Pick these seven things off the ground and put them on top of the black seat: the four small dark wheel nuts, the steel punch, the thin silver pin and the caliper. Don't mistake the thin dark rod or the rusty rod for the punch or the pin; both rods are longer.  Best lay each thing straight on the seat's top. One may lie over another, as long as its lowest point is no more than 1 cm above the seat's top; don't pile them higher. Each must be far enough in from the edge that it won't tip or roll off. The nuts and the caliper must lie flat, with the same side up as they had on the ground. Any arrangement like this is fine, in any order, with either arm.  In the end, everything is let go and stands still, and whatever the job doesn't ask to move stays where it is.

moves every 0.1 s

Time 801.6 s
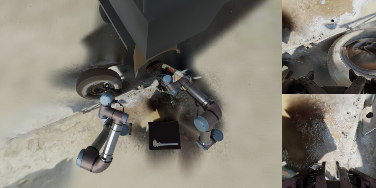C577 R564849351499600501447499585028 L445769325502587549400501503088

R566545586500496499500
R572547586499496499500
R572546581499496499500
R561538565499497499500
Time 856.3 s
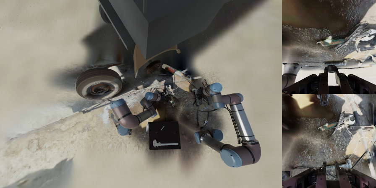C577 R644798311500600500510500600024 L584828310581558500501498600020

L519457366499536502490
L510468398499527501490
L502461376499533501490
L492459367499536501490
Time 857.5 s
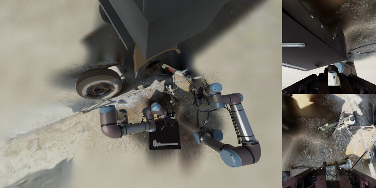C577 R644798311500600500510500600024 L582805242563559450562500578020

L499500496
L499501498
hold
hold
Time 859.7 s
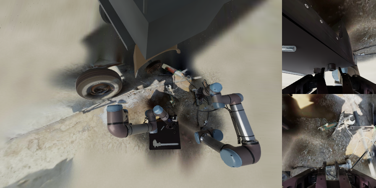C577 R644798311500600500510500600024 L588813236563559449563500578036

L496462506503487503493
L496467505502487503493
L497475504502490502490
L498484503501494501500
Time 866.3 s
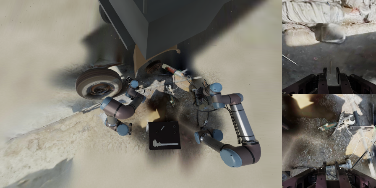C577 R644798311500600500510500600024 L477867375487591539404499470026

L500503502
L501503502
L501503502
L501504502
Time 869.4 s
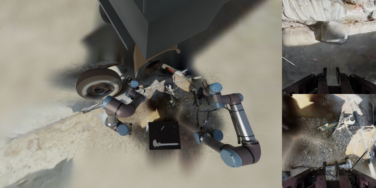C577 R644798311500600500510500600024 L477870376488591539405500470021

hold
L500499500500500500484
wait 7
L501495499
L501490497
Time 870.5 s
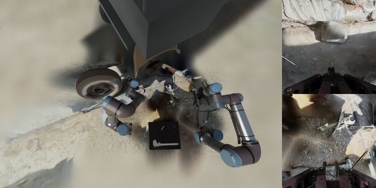C577 R644798311500600500510500600024 L477869376487591539405500470002

L502486496501500500498
L502484495502499500498
L501488495
L501492496
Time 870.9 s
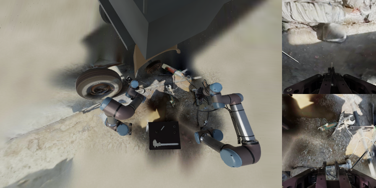C577 R644798311500600500510500600024 L477865375488591540405500470002

L500496497
L500499498
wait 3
L504498498
L516493494
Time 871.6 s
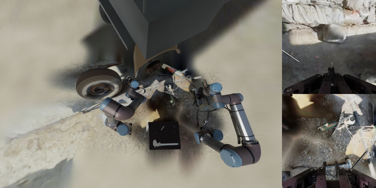C577 R644798311500600500510500600024 L478865374487591540405500469002

L534485487499500499498
L555474478498500498498
L575464465497499497498
L592453452497499496498
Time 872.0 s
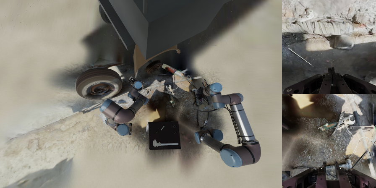C577 R644798311500600500510500600024 L489859369488591539405501469002

L602444435497498496498
L581454446498499497498
L581449433498499497498
L579445421498498498498
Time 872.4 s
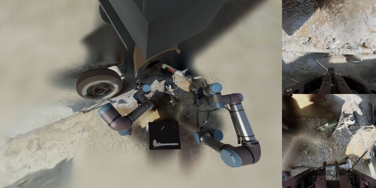C577 R644798311500600500510500600024 L511847355490592537405503468002

L562455434
L561449420
L556444410500498498498
L551438396
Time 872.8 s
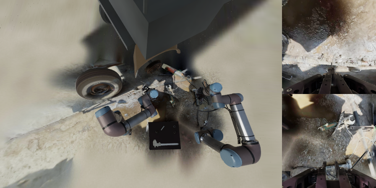C577 R644798311500600500510500600024 L526835335491593536406504466002

L537450416
L528450414
L518451415502499499498
L511450414
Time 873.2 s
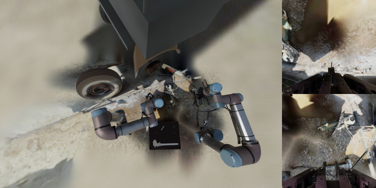C577 R644798311500600500510500600024 L534822313491593536406505465002

L504452417503499499498
L497457427503499499498
L494465442503499499498
L493474458
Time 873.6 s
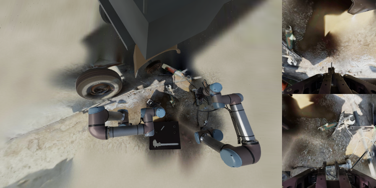C577 R644798311500600500510500600024 L534812295492592538407506465002

L495483474
L497490485
L499494493
L500497497
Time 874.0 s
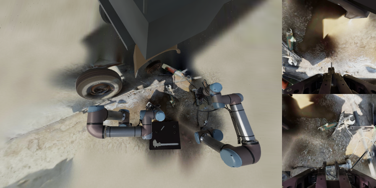C577 R644798311500600500510500600024 L533809290492592539407507464002

L500498499
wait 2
L506499495
L521499482498498500498
L542498462497495501498
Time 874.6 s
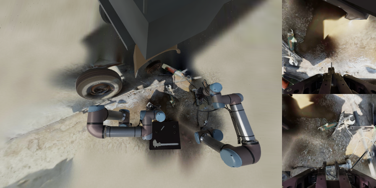C577 R644798311500600500510500600024 L533808289492592539407507464002

L564500437496493502498
L581501412496490503498
L567502425498492503498
L569505410499491504498
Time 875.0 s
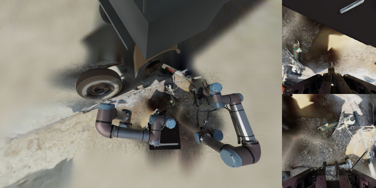C577 R644798311500600500510500600024 L551808272488593535409504458002

L567509399500490505498
L564512389501489505498
L549511411501491504498
L539512417501492504498
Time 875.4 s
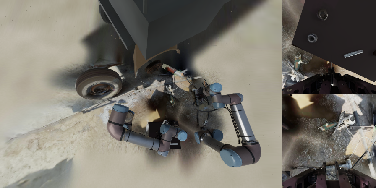C577 R644798311500600500510500600024 L565810248482592534413501450002

L527511436501494503498
L518508455501496502498
L511506472501497502498
L506504485
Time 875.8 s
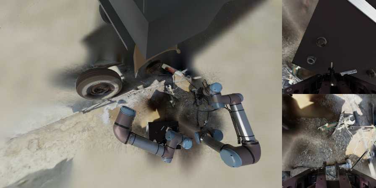C577 R644798311500600500510500600024 L570811236479592534415500447002

L503503493
L501502497
L500502499
hold
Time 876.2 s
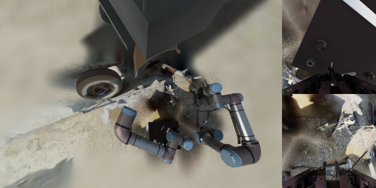C577 R644798311500600500510500600024 L571812234478591534416500446002

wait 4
L499505502
L498510503
L498510504
L498509503
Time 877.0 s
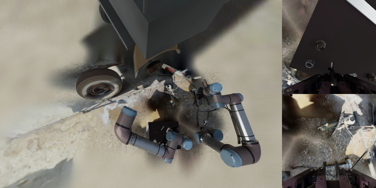C577 R644798311500600500510500600024 L571814235477591534416499446002

L499506503
L500503502500501499518
L500501501500501499518
L500500501500500499518
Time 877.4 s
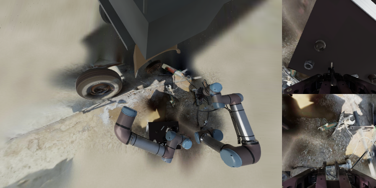C577 R644798311500600500510500600024 L570815235478591535415500447005

L500499500500500499518
L500499500500500499511
hold
hold
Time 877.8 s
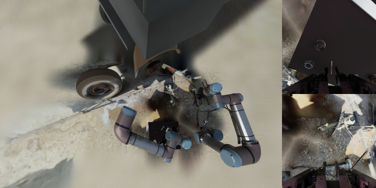C577 R644798311500600500510500600024 L570815235479591535415500447020

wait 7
L500495500
L500491500
L498475503501498501521
L496461505501496502521
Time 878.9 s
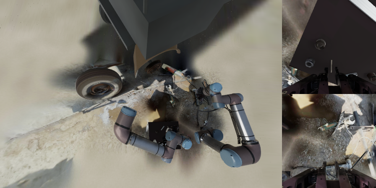C577 R644798311500600500510500600024 L570813235478591535416500446020

L496465505501496501521
L496473505501497501521
L497483503501498500512
L499491502
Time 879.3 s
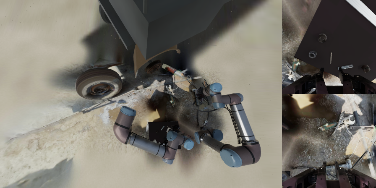C577 R644798311500600500510500600024 L569806236476591535417500444041

L499495501
L500497501
hold
hold
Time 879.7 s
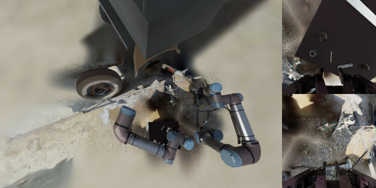C577 R644798311500600500510500600024 L569805237476591535417500444041

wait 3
L500502504500499501500
L499507518501496502500
L497514538503491503500
L492523563505486505500
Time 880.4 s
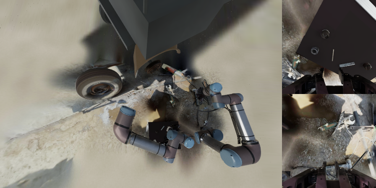C577 R644798311500600500510500600024 L569806241475590535419500441041

L484532589507480507500
L473540613509474509500
L475533594507478507500
L462538607508475509500
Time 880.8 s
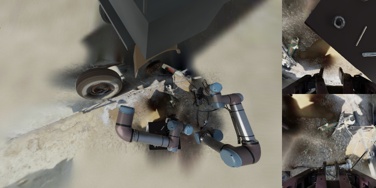C577 R644798311500600500510500600024 L565813264463586535431500427041

L445543619508471511500
L452536597506476509500
L433541610507472512500
L447531580505479509500
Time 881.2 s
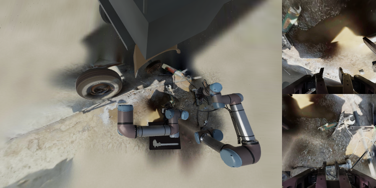C577 R644798311500600500510500600024 L553822290449581531449500414041

L424537594505475511500
L400543602505470514500
L414536583504475512500
L391540587503471514500
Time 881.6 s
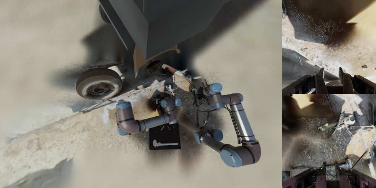C577 R644798311500600500510500600024 L537830310438575523466500406041

L417530561502479510500
L394534563502475512500
L374538561501472514500
L394531547500477511500
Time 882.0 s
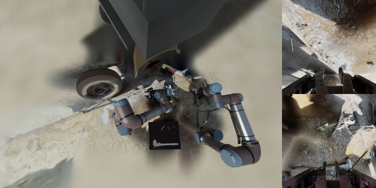C577 R644798311500600500510500600024 L514838327427568510486500401041

L378534542499475513500
L371534532498474513500
L397527522499479510500
L391528515498478511500
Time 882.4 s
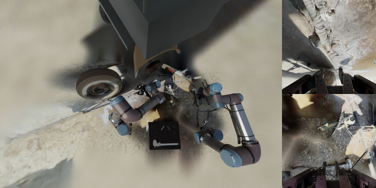C577 R644798311500600500510500600024 L481846339420559492510500400041

L393527507497479510500
L395526501497480510500
L407523497497482509500
L428517495497487507500
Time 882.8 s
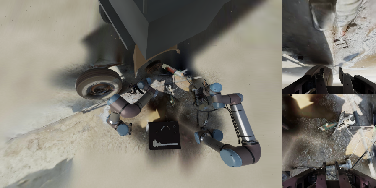C577 R644798311500600500510500600024 L457852340418552477526499403041

L453512495498491504500
L472507496499495502500
L486505498499497501500
L493503498
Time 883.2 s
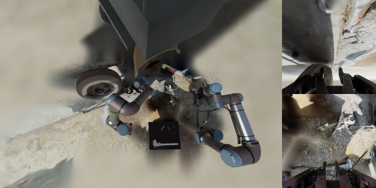C577 R644798311500600500510500600024 L448854340418550472532499405041

L497502499
L498502499
hold
hold
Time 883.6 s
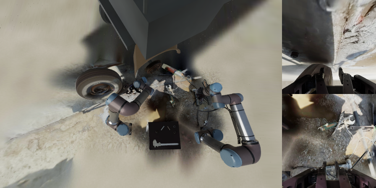C577 R644798311500600500510500600024 L448854340418550472532499405041

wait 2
L496505519
L480516561501499501500
L460529600
L462526591
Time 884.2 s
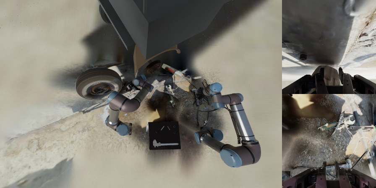C577 R644798311500600500510500600024 L444857351418549471533499406041

L457528587501499502500
L468519558
L479513537
L488507521
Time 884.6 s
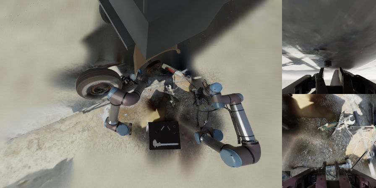C577 R644798311500600500510500600024 L436863367418548471534500406041

L494503511
L497501505
L499500503
hold
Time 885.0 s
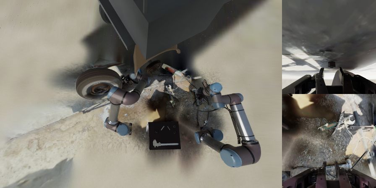C577 R644798311500600500510500600024 L435863369417548471534500406041

hold
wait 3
L498502497
L495505496
L493507494
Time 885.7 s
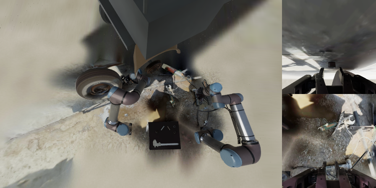C577 R644798311500600500510500600024 L435864369417548471533500406041

L491508495
L491508496
L491507496
L492507497
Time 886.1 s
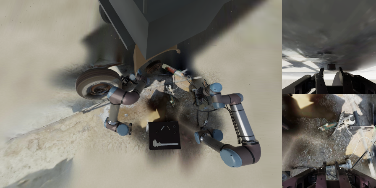C577 R644798311500600500510500600024 L433866368417548471533500406041

L493506497
L495505498
L496504498
L497503499500500500460
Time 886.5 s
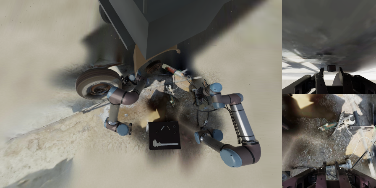C577 R644798311500600500510500600024 L431867367417548471533500406041

L498502499500500500460
L499502500500500500460
hold
L499501500500500500469
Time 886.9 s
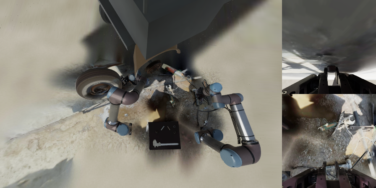C577 R644798311500600500510500600024 L431867367417548471533500406021

L500501500500500500479
L500501500500500500479
L500501500500500500479
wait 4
L503497501
L506493502
L507490501
L507486501500502500490
L506487500
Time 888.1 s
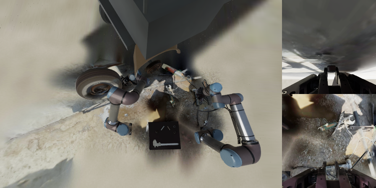C577 R644798311500600500510500600024 L432866367417548471533500406021

L504489501
L503492500
L502495500
L501496500
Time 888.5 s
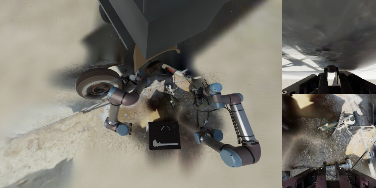C577 R644798311500600500510500600024 L433864367417548472532500405021

L501497500
L501497500
hold
hold
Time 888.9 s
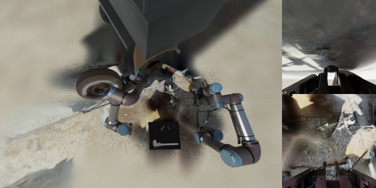C577 R644798311500600500510500600024 L433864367417548472532500405021

hold
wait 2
L513493484
L538476448
L557461410500501501490
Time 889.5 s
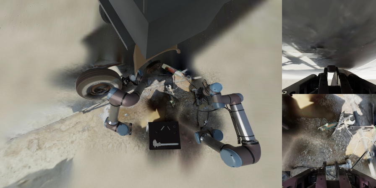C577 R644798311500600500510500600024 L436861363417548472532500405021

L551465417
L544467418
L527479443
L516487463
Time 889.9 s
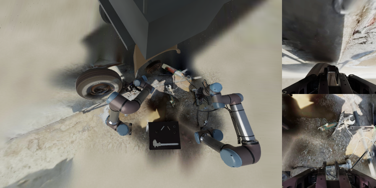C577 R644798311500600500510500600024 L448853344416548473531500405021

L508493479
L504497490
L501499495
hold
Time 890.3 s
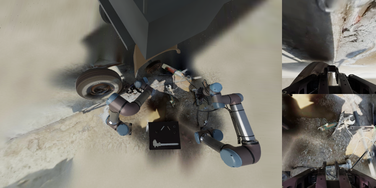C577 R644798311500600500510500600024 L449852340416548473531500405021

hold
hold
hold
L500500502
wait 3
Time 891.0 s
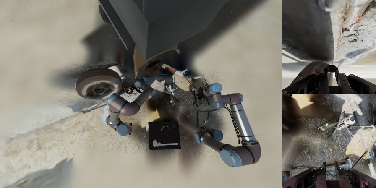C577 R644798311500600500510500600024 L449852340416548473531501405021

L507499499
L528495493500500499490
L558488484501500498490
L594479469501500497490
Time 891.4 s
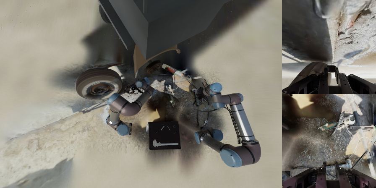C577 R644798311500600500510500600024 L455851338417548473531500405021

L627467449502499495490
L607471454502499496490
L624462434501499496490
L590470447
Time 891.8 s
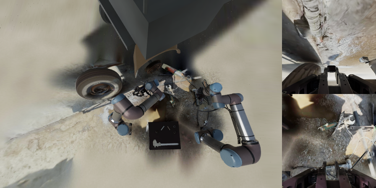C577 R644798311500600500510500600024 L483844327418551473531500405021

L609460422
L581468437
L599455408500499498490
L574464427
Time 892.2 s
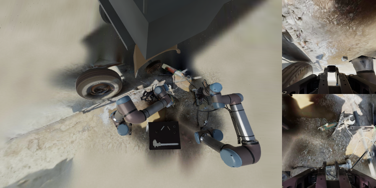C577 R644798311500600500510500600024 L505836310419552473532500405021

L587452397
L565462419
L572450391499499501490
L552461415
